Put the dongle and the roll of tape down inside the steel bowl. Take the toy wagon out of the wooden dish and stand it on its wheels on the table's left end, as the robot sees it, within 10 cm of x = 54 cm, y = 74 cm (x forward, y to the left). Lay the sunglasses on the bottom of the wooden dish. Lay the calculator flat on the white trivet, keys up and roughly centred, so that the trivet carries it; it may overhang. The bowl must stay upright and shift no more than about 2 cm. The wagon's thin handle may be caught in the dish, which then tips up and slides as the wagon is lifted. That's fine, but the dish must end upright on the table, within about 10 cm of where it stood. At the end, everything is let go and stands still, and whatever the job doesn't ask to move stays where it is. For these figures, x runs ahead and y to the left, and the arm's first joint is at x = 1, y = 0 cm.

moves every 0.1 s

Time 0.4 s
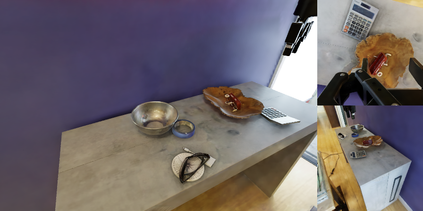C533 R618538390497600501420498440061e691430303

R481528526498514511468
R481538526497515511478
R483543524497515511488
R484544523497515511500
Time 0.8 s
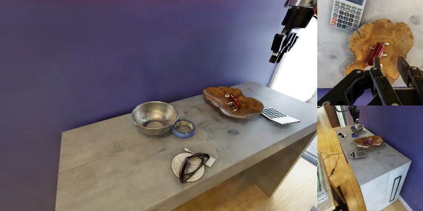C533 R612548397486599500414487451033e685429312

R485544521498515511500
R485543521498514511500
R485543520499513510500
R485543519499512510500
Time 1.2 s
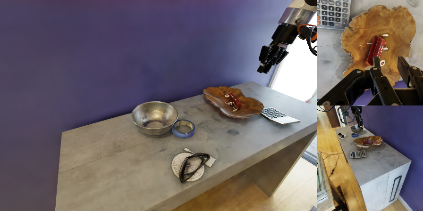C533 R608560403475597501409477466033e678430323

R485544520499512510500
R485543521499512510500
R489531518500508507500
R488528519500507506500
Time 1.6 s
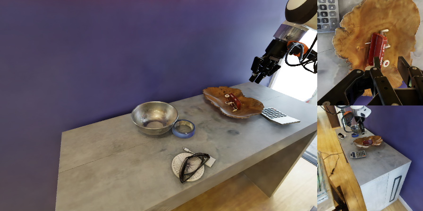C533 R605572407467594503408468478033e670433333

R487524518501506506500
R486523517501506507500
R489518514501504505500
R491516513501504504500
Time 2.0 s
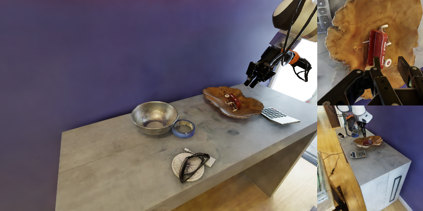C533 R603578410462592504409463483033e665436339

R492514513501504504500
R493512513501504504500
R494511512501503503500
R495510512501503503500
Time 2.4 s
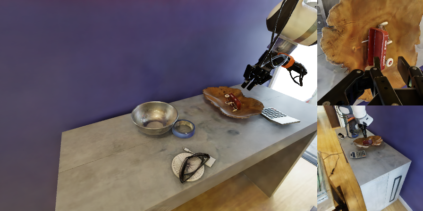C533 R601582411459591506409460487033e662438342

R495507510501502502500
R495507510502502502500
R495508509502502502500
R496508509502502503500
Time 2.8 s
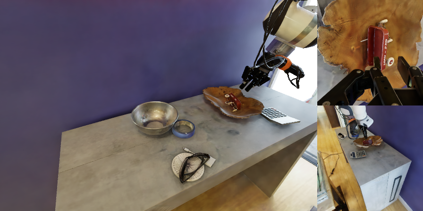C533 R600584412458590507410458489033e661439344

R497506508
R498504508
R499502507
R498500506
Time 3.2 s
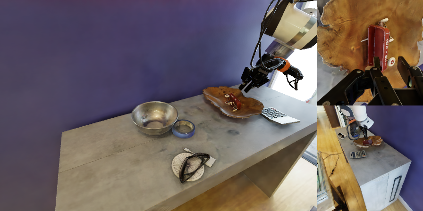C533 R600585413457590507410457490033e660440346

R498500505
R498500505
R499500504
R500501503
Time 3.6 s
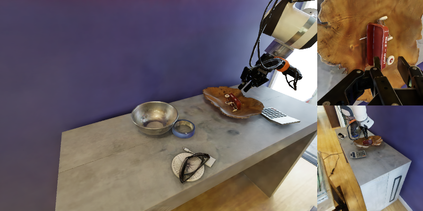C533 R600585414456589508410457490033e660440346

R500501502
hold
hold
hold
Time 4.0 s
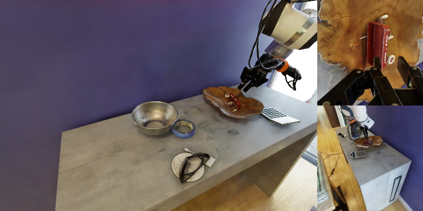C533 R600585415456589508410457490033e660441347

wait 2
R498503502496498499500
R496507504493496499500
R493514505490495499500
R490520504487496499500
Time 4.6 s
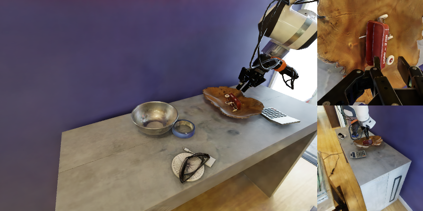C533 R598586416456590504411457487033e659442349

R490525502489497499500
R489527501491499499500
R490525498493499499500
R490521497495500499500
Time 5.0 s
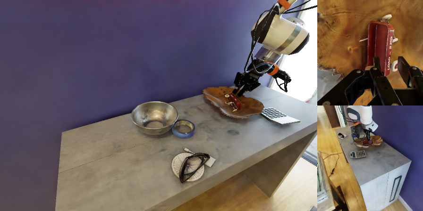C533 R596593417457590498410457488033e656447354

R490517496496500500500
R490514496496500500500
R492512497
R492512498
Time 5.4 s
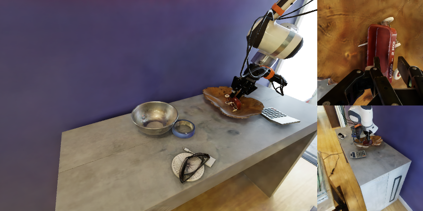C533 R593598416457590496410457488033e654450357

R493511498
R493511498
R496508499
R498505500
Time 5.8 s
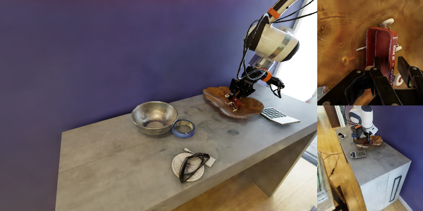C533 R592601416457590495410457489033e652452359

R499502500
hold
hold
hold
R500500499500500500467
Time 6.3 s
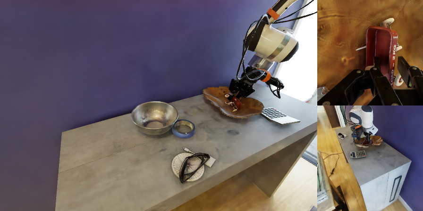C533 R591601416457590495410457489032e652452359

R500500499500500500467
R500500499500500500470
R500500499500500500480
R501501499500500500484
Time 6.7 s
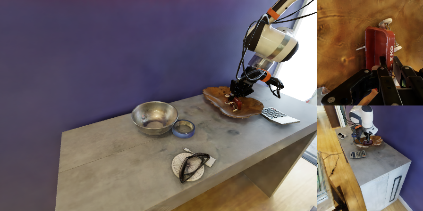C533 R591601416457590495410457490016e652452359

R501501499500500500484
R501501499500500500484
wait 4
R502493499
R503485499
R504474499
R506464500
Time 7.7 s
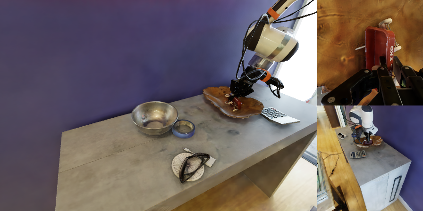C533 R591600416457590495411457489016e653451359

R506453499501500496490
R506446497500500494490
R502442492501501487490
R497440487502501482490
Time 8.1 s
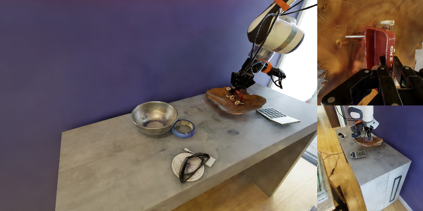C533 R592590419465594498407465486016e654447353

R493447484503502478490
R492455482504503476490
R494470484505504475490
R496481488505504474490
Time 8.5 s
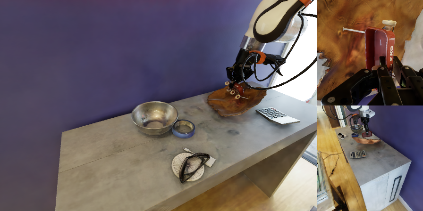C533 R588582415487599504402488484016e651443343

R496490494506504473490
R494494500507504473490
R492498506508504472490
R492501509509504471490
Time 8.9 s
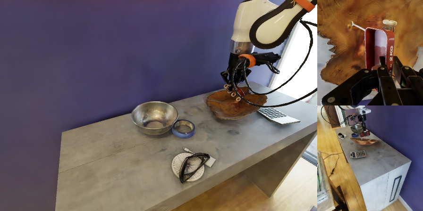C533 R585583410511599508402513484016e644445339

R492504511510504470490
R493505513511503469490
R495506514512503469490
R496507515513503468490
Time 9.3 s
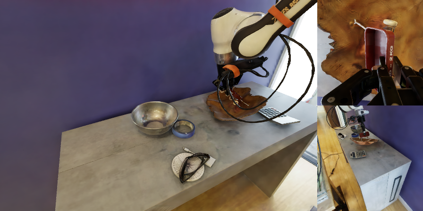C533 R582587409536592514409538485016e632454337

R498505515513503470490
R498502516512502472490
R502491517509502488490
R506480518505502502490
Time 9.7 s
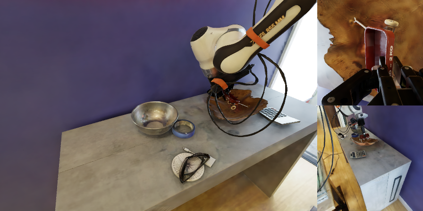C533 R580593409552583518417554487016e622465337

R510470518502503514490
R514464515499503520490
R519461508496503524490
R523461502494502525490
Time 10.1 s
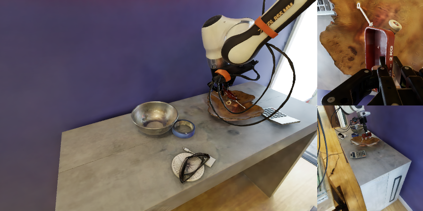C533 R580589415536592517408538488016e629458339

R524464496493501526490
R524469492492501527490
R524473490492500526490
R524475491493500526490
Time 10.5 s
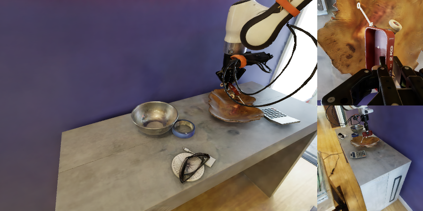C533 R584583417509599509401510487016e642447341

R522477492494500523490
R520479492495500521490
R516481492496500516490
R513484492497500512490
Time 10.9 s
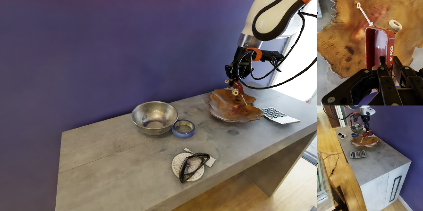C533 R589580417489599503401489488016e652442343

R509486492498500507490
R506488492499499504490
R504490493
R503490493
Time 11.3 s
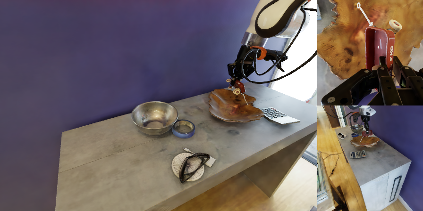C533 R589579416485599502402485487016e654441343

R504491495
R505491495
R505491496
R504493497
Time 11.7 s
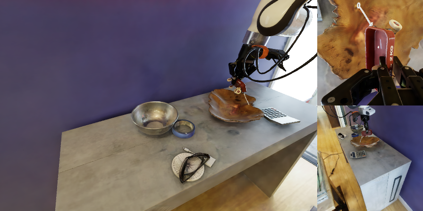C533 R590577415484599502402484487016e656440342

R502496498
hold
hold
R500502500
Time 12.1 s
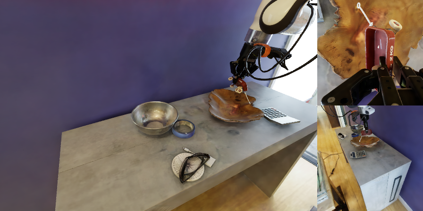C533 R591576415483599502402484487016e657439341

R499502501
R499502501
R499502501
R499502501
R499502501
R499502501
R499502501
R499502501
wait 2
R498500502
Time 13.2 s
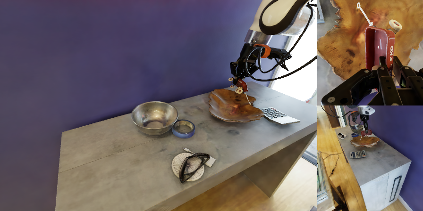C533 R591577415484599502402484487016e657440341

R498499502
R499499501
hold
hold
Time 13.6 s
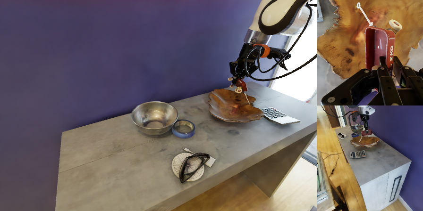C533 R590576415484599502402484487016e656440341

hold
R494496496502497499490
R488493493504494499490
R477488487507488498490
R470484482509485498490
R465481479511483498490
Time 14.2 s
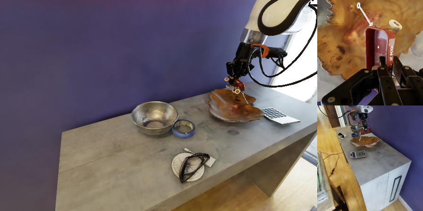C533 R584575411486599504405488473016e655440339

R463479478513483499490
R462479478513483500490
R462481477513483500490
R462483478513483500490
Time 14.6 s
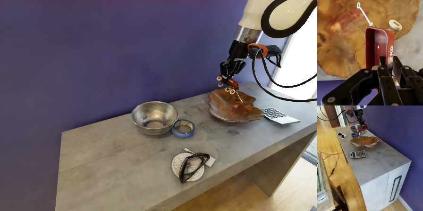C533 R572570404487598513412494453016e654439336

R461484478513483500490
R460486478513483501490
R459487478513483501490
R459490478513483501490
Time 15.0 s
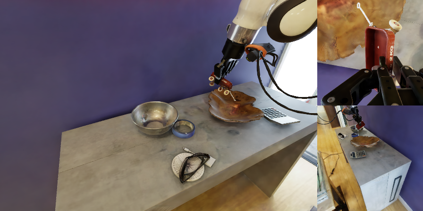C533 R561567397485597521423502436016e652439332

R458493479512483501490
R456496479512483501490
R455498480512483501490
R454500480512482501490
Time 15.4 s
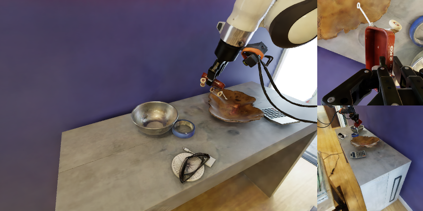C533 R549565390483594529438512423016e648440330

R453501479512482501490
R452501479512482501490
R452501478511482501490
R451501477511482501490
